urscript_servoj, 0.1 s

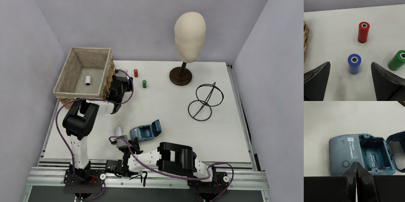R joints 86 124 76 -35 79 56, 184 60 57, 98 -3 -20, 6 -89 45, 0. L joints -21 118 62 45 -13 -3, 538 137 95, 97 -14 -19, -14 -99 0, 64. Camera -134 -28 991, 51 1 -86, 2 -100 0
servoj([1.5007, 2.1640, 1.3266, -0.6152, 1.3783, 0.9723]) # right
rq_move(255) # right
servoj([-0.3683, 2.0662, 1.0854, 0.7908, -0.2226, -0.0509]) # left
rq_move(85) # left

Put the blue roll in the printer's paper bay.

servoj([1.4923, 2.1933, 1.3148, -0.6084, 1.2745, 0.9794]) # right
servoj([-0.3705, 2.0909, 1.0546, 0.8490, -0.2078, -0.0394]) # left
rq_move(84) # left
